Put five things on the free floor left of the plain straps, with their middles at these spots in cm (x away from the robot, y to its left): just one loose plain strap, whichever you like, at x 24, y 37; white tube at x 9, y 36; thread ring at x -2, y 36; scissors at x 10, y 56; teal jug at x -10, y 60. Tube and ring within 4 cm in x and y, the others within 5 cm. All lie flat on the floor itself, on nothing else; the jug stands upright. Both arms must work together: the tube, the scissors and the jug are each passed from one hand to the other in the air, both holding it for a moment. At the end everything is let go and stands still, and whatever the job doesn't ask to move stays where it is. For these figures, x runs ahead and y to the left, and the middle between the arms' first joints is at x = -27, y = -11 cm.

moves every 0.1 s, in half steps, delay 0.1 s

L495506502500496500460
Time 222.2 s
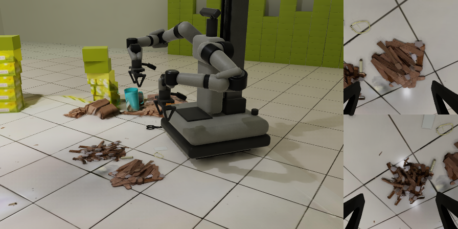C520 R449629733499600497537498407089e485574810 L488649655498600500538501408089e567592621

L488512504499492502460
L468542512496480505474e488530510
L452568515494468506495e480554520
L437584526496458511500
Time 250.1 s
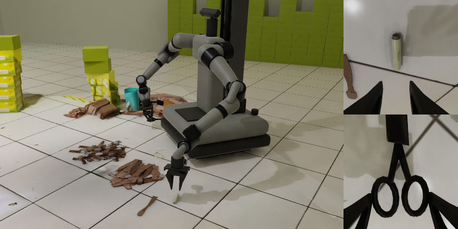C520 R463704790521598501507499400070e498592819 L502703580494598480596500473033e568607627

R492494499
R492494499
R492496499
R492496499
R494496500
R496496499
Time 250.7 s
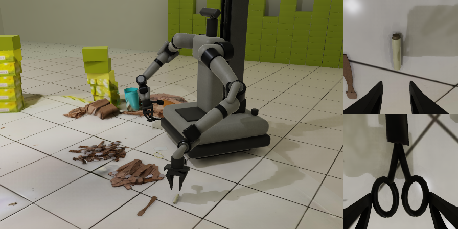C520 R463703790520598501506500400070e498592819 L502703580494598480596500473033e568607627

hold
hold
hold
hold
R493498495 L495496507500502500518
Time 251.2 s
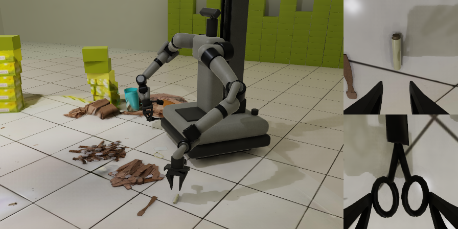C520 R463703789520598501506500400070e498592819 L502703580494598480596500473033e568607627

R488496493 L493492512500504500518
R458484474496504499490 L479474541498516499511
R438476454494506498490 L465462566494526498500
R398462429491510501490 L451446595492540499500
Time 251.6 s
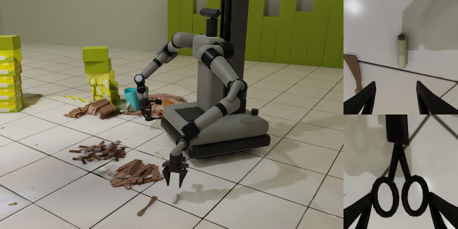C520 R459701787521598501504500400070e496593816 L498700584492597479594500467051e570605626

R382456415489510502490 L448438609490546498500
R376454408489510502490 L449434618489548496500
R380452403487510502490 L449432613487546495500
R382450398487510502490 L444430614488548498500
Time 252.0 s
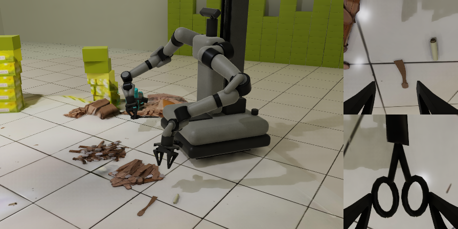C520 R436693775520598495496495400070e486599803 L487687606486596475580496440051e572598623

R384450397487508502490 L438426614487550500500
R418454385487506500490 L440432619489550500500
R459456360482508498490 L442436630490550503500
R506464349484506498490 L453446636490552505500
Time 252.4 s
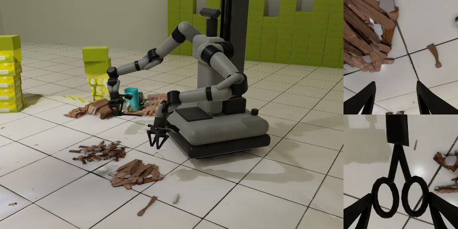C520 R415683758517598486486489402070e473597782 L476674628478594473555488417051e568598623

R533466367489512500490 L464456642491552507500
R554460373490518503490e516436567 L475468651493552508500
R567452362489522500490e517446566 L481472653492554510500
R576456366488518498490e512466538 L482472655492554510500
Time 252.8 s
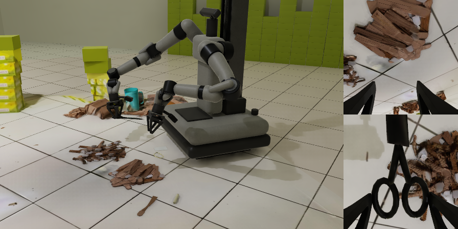C520 R421678730515596478480481404070e472589782 L471667656466591476522483404051e561605627

R557464382489512500490 L479470654492554510500
R530474422492510504490 L479468648492552510500
R517480447495508502490 L479468641491548512500
R508488471 L481476606494536511500
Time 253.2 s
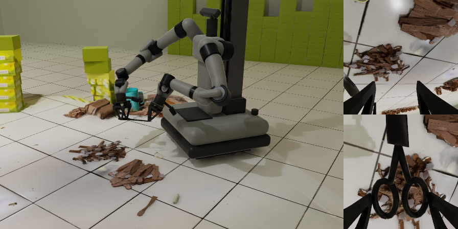C520 R432671709513595471472475407070e474585786 L468662686454588487486478404051e551614634

R505496487 L486484576496526505500e453498519
R500498494 L492490535497514503500e468482501
R500498494 L495492513499506504500
R501496492 L498496506
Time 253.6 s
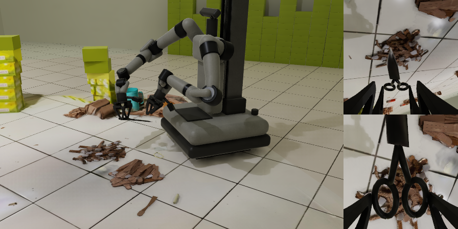C520 R432671707512595470471475408070e474585786 L466660698449585491472473408051e543615639

R500496494 L502498507
R499498496 L502500505
L502500505
L502500507
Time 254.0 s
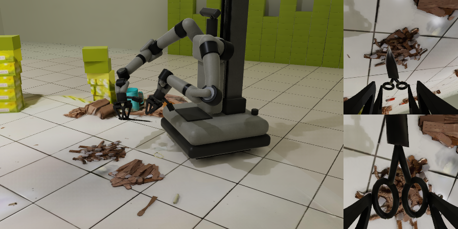C520 R432671707512595470471474408070e474585786 L465660698448585491472473408051e542615639

L502500505
hold
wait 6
L496506501
L490512503
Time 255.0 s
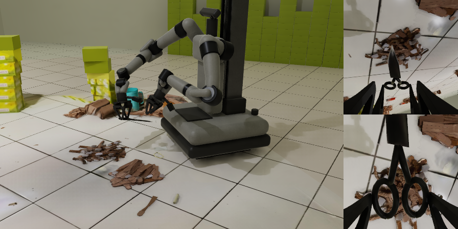C520 R433671707512595470471474408070e474585786 L465660699448585492472474408051e542615639

L482526504498498499500
L475538506499496497500e485514518
L478542503e488512517
L477536498
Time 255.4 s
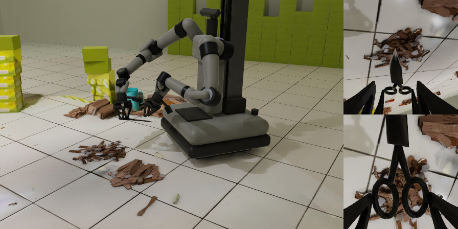C520 R433671707512595470471474408070e474585786 L462665700449585491473474407051e541618641

L479528494
L482528496
L491518497500498500460
L495508496500498500460
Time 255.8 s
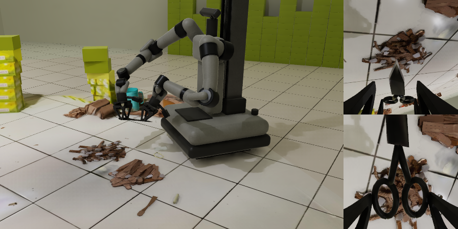C520 R433671707512595470471474408070e474585786 L459670700449585491473474407044e540619644

L499502497500500500470
L499502497500500500491
L497502497500500500491
L499502497498500499491
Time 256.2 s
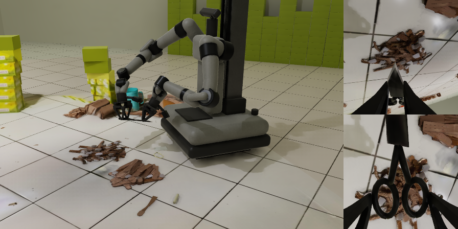C520 R432671707512595470471475408070e474585786 L458671700448585491473474407018e540620644

hold
hold
R501498498500500500522
R501498498500500500522
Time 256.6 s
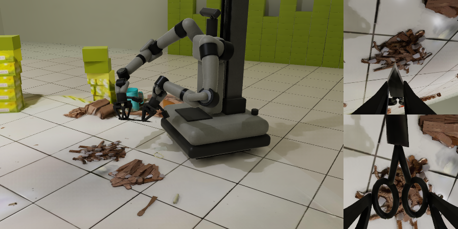C520 R432671707512595470471475408071e474585786 L458671700448585491473474407018e540620644

R501498498500500500518
hold
hold
hold
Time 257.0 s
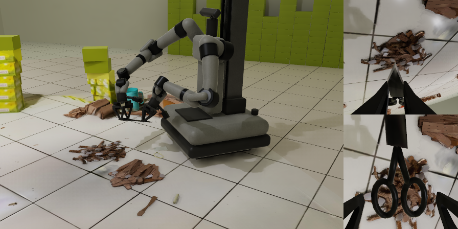C520 R433671706513594470471474408089e474584786 L458671699449585491473474407018e540620644

hold
R497496503
R496494505
R493472512
R493450519
R485444537505504504500 L500500494500498500490
R480450548509508505500 L500502487502494501490
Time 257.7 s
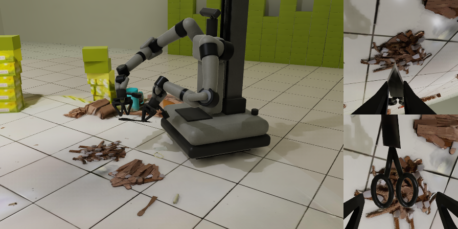C520 R432663707512594468471473408089e474581788 L458671699449585491473474407018e540620644

R477480581517522511500 L505510451502484501490
R470498606524534517500 L508512420504474501490
R464508636528546523500 L514520378504464499490
R454508651532554529500 L520524363506458500490
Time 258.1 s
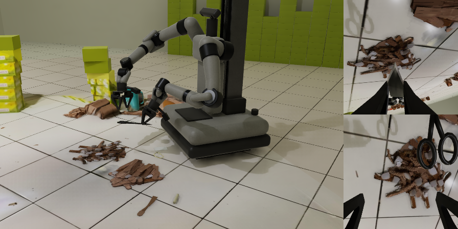C520 R428660722500598478457480412089e478572796 L459672689449585486486475404018e545619640

R453506660534556529460 L524526351506456500490
R456506656535554527460 L527528355507456498490
R468508654537552522460 L526526356509456499490
R479512654539552516474e513506517 L523528353508456501490e541460468
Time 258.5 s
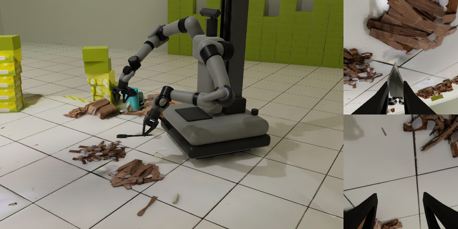C520 R420662752478597506428488431048e484566804 L462677660455586475517480403018e557613632

R489518655541552510491e505516510 L523530349506454500490e531462473
R498528654540552506500 L525528348504454499490
R503532652541550504500 L531526354506456502490
R500528640539548503500 L540528359506456502490
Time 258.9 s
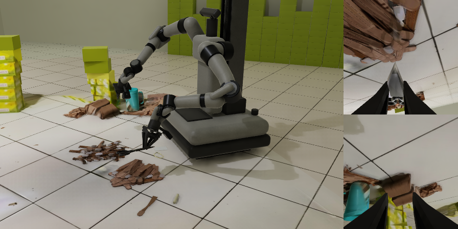C520 R417664782479589540408496460030e485568805 L466681631464587466547485413018e563607628

R501522598527534501500 L562536369506456502490
R502518571519524500500 L576538377505456504490
R504510537511512500500 L590540381503456503490
R503508516506504500500 L597542380502456505490
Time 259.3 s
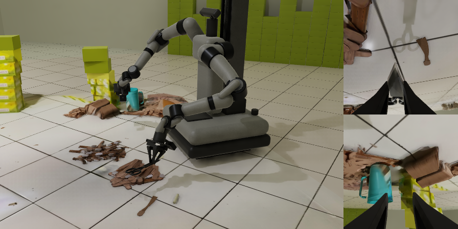C520 R416668801488580559402499482030e483572803 L477688605474588459573490432018e569604626

R502502505 L593540383502458505490
R502502505 L594540381502458505490
R504504506 L591538382502458505490
R504504506 L590534381500456506490
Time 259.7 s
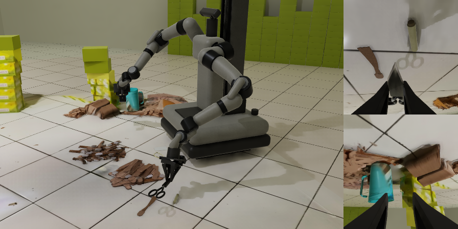C520 R416668801488579560402499482030e482573802 L497697583485588456590494457018e574603625

R504504506 L584532384499456508490
R503502503 L579534392503458510490
L563532414504466508490
L543520428502474507490
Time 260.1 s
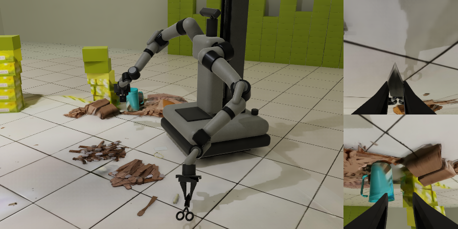C520 R417668802489579560402499483030e482573802 L516705560498588453599496488018e572607627

L510520459500488506490
L493522478500496506490
L489532494
L490536498
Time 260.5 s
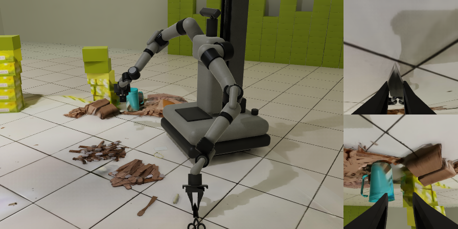C520 R417668802489579560402499483030e482573802 L521710552500589454600498497018e565612629

L488528498
L484516496
L482502496e470502506
L487498502e497500501
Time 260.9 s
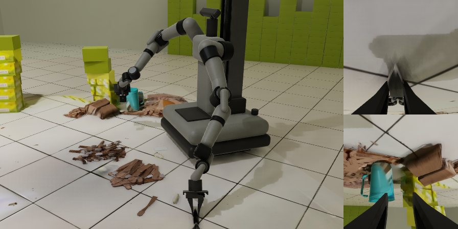C520 R417668802489579560402499483030e482573802 L521716552500589454600498497018e552616633

L493498502
L503498497
L506498494
L504498495
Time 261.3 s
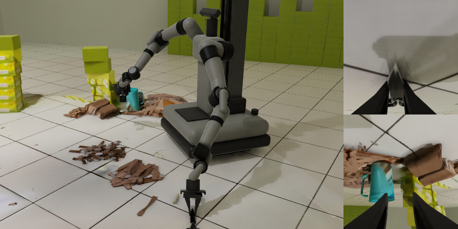C520 R417668802489579560402499483030e482573802 L518717553498589455600500496018e551616633

L506498496
L501498496
hold
hold
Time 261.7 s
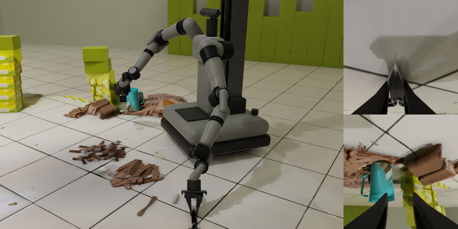C520 R417668802489579560402499483030e482573802 L520717552499589454600499496018e551616633

L496496499
L496496499
hold
hold
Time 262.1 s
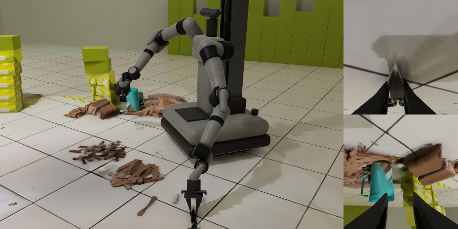C520 R417668802489579560402499483030e482573802 L519716552498589454600500496018e552616633

hold
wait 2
R504502508 L500500500498500499535
R508502513503502499500 L498500499498500499535
R525508543505504498500 L501500498500500500526
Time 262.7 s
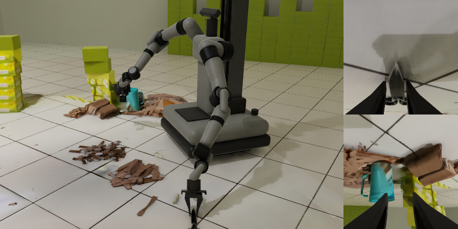C520 R417668802489579560402499483030e483573803 L519716552498589454600500496035e552616633

R541514574509508499500 L501502503500500500507
R563518614515512501500 L497502503
R574524625515512499500 L496504505
R581526629516514497500 L506494502
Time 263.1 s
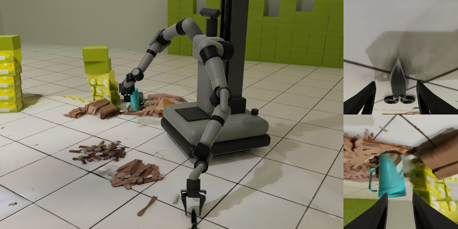C520 R425671818493574567401501488030e486573806 L519716552498588453600500496051e554615632

R580524631516514497500 L503482503
R570522619513512498500 L508456507
R564520610513512498500 L517434506
R543524586508508501500 L513438524501498496500
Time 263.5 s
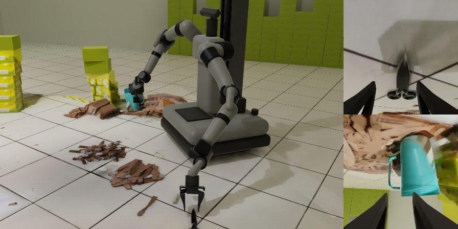C520 R439676842500567575400503496030e491574812 L517711554496589454600502496051e563612630

R523530566504504501500 L509454539504496495500
R510532550 L492476580508494495500
R508538543 L480490614512492496500
R506530525 L470494636516490497500
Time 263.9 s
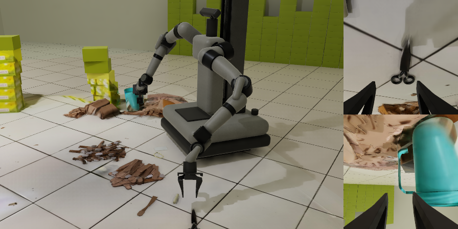C520 R444680856502563578400502500030e492578813 L514700564498590456600502500051e574601625

R504522508 L470490642516486497500
R499512496 L466484641515486499477
R496508494 L461484643517486500477e509512505
R497504497 L465488645518486498487e508534513
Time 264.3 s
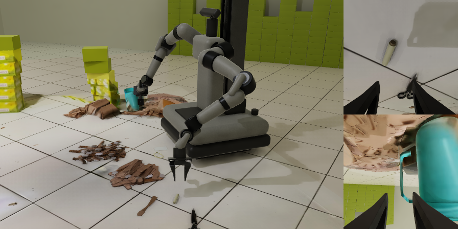C520 R445683859502563578400503500030e492581813 L506698588501593464600502508041e576596623

R498504495 L461490650517486500500
R498504495 L456492652518486502500
R498504495 L455496654518486502500
R498504495 L450498650518486504500
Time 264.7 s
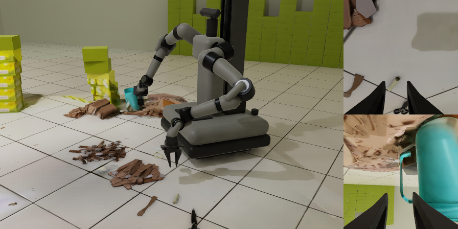C520 R444683858502563577400503500030e492581813 L499695616505596474598500518027e577605627

L443500652519486507500
L446502651519486507500
L446502651517486506500e444558550
L446502649517486506500e433548550
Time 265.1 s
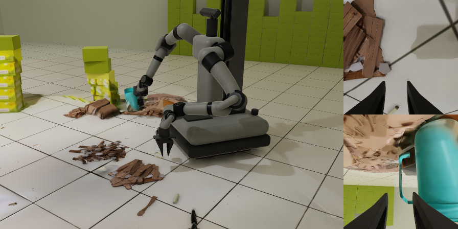C520 R444683858502564577400503500030e492581813 L490696645504599484596501527027e572621637

L447502642516486504500
L448498632515486505500
L453500630515488505500
L472508596512492502500e446514538
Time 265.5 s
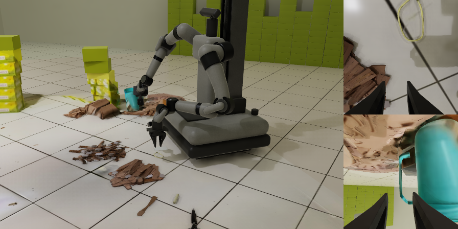C520 R444683858502564577400503500030e492581813 L478697676500600495593501537027e558631650

L483516564509494499500e455500518
L487524519
L495538507
L504530508
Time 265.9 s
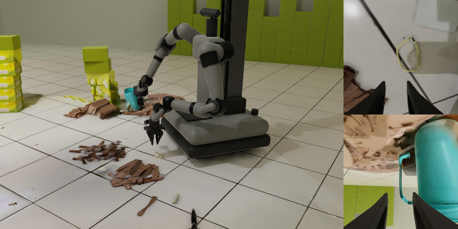C520 R444683858502564577400503500030e492581813 L474700686500600499591501541027e551633655

L509520512e495496496
L502506507e493492491
hold
L504502501
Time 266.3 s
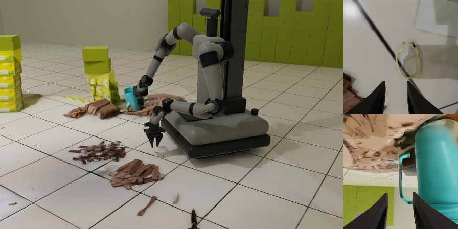C520 R444683858502564577400503500030e492581813 L474704687500600500591500541027e551633656

L505504504
L505504504
L506502502
L504502501
L503500503
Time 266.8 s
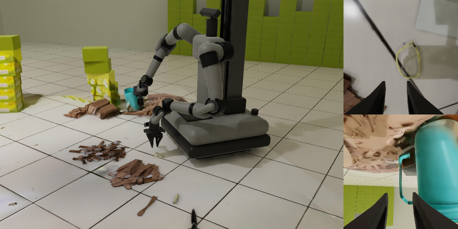C520 R444683858502564577400503500030e492581813 L474704687500600500591500541027e550633656

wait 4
R500504506 L500504500
R500508511 L500508500
R502522530 L498524499
R503534546 L501542498
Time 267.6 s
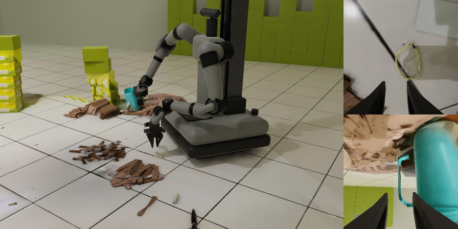C520 R443685859501564576400503499030e492583813 L475705687500600500591500541027e551634656

R507542551 L503554499
R510546548501498498500 L499554502
R507540541 L501544503
R505532538 L501530503
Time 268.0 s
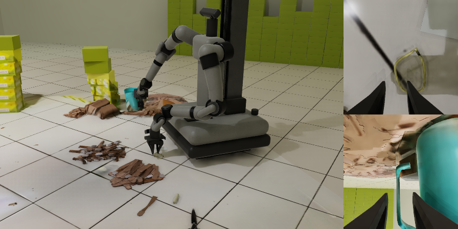C520 R444693869501565576400502500030e491590811 L475715686501600499591500541027e551636660

R502524530 L497514503
R501520522 L496510501
R502512511 L496504501499500502473
R501504504 L498502499500500500473
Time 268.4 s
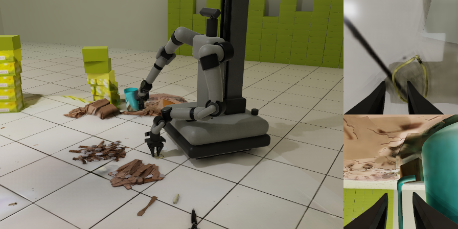C520 R444697874501565576400502499030e491596809 L475718687500600500591500541020e552637662

R499498504502500501470 L500502500500500500487
R496494505502500501470
R498496506502498501483
R499496504
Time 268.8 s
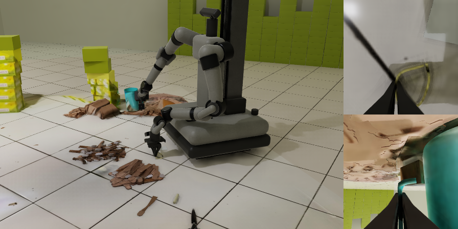C520 R444698874501565576400502500005e491597809 L475718687500600500591500541003e552637662

R499496504
R499496504
R499494502 L503498499
R500492500 L502494501
R499470502 L500470500
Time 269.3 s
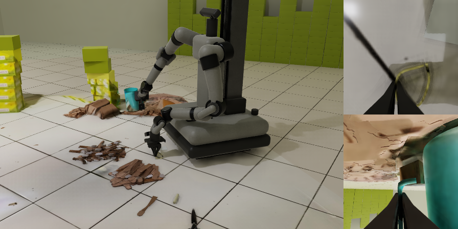C520 R444698874501565576400503499005e491596809 L475718687500600500591500541003e552637662

R499448504 L500446500
R493416508 L495430496
R492394516505506504496 L495430492
R494408517505506504496 L498452493e485474465
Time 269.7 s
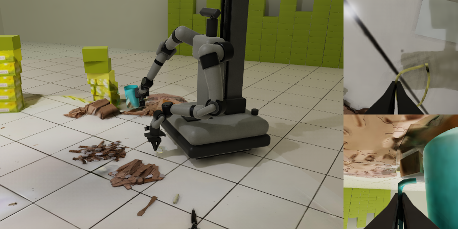C520 R445689873500565576400504496005e493588813 L475708688500600501591499541003e551635658

R496430511503504503496 L499474496e484478473
R502464505 L498490493
R503482503 L498496493
R503492503
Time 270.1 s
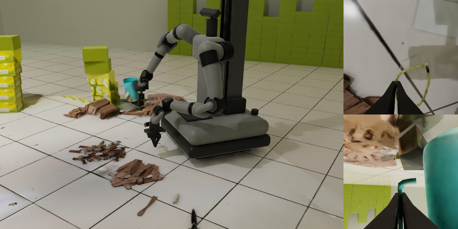C520 R444679874499564577400503497005e494578816 L475704687501600500591499541003e549632654

R504494501
R504494501
R503494503
R501494504 L498496499
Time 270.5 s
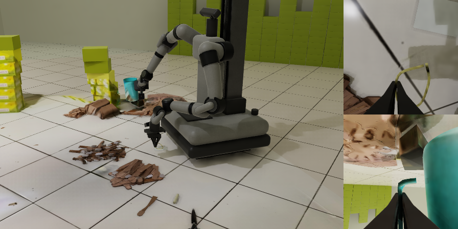C520 R444679874500564577400503497005e494578816 L475704687501600500591499541003e549632654

R501496503 L498496499
R501496503
hold
hold
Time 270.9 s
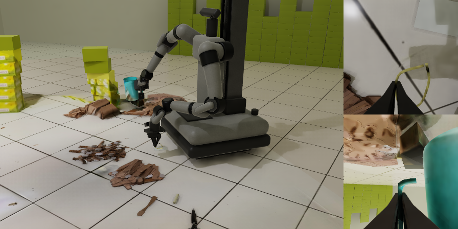C520 R444678875500564577400502498005e494577816 L475703687500600500591500541003e549631654

hold
hold
R499502491498498499496 L502498494
R497500484498496499496 L505498487
R492496450499482502496 L520492452500504500498
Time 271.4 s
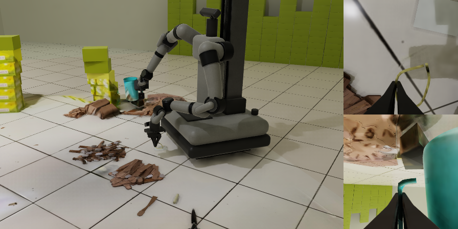C520 R444678873500564577400503498005e495577816 L475703687500600500591500541003e550631652

R486492421501470503496 L533488425500508500498
R474490382499456502496 L548484384496510501498
R464484364499450504496 L564486370496510499498
R463482355498448506496 L570486359497512497498
